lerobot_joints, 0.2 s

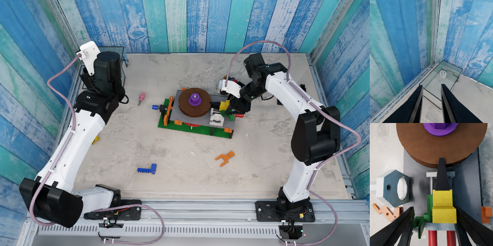R joints 16 106 89 -60 -29 -60, 356 -114 141, 5 53 -85, 98 -18 -5, 50. L joints -16 70 72 -25 -49 -19, 365 336 359, 78 56 -26, 59 -81 4, 22. Camera -177 29 949, 49 2 -87, 2 -100 -2
{"right_j1.pos": 16.2, "right_j2.pos": 106.1, "right_j3.pos": 88.8, "right_j4.pos": -59.5, "right_j5.pos": -29.3, "right_j6.pos": -59.6, "right_grip.pos": 55, "left_j1.pos": -16.2, "left_j2.pos": 70.0, "left_j3.pos": 71.6, "left_j4.pos": -24.6, "left_j5.pos": -49.4, "left_j6.pos": -19.2, "left_grip.pos": 25}

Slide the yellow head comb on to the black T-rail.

{"right_j1.pos": 15.7, "right_j2.pos": 105.9, "right_j3.pos": 91.1, "right_j4.pos": -60.5, "right_j5.pos": -28.5, "right_j6.pos": -60.4, "right_grip.pos": 55, "left_j1.pos": -16.2, "left_j2.pos": 70.0, "left_j3.pos": 71.6, "left_j4.pos": -24.6, "left_j5.pos": -49.4, "left_j6.pos": -19.2, "left_grip.pos": 24}
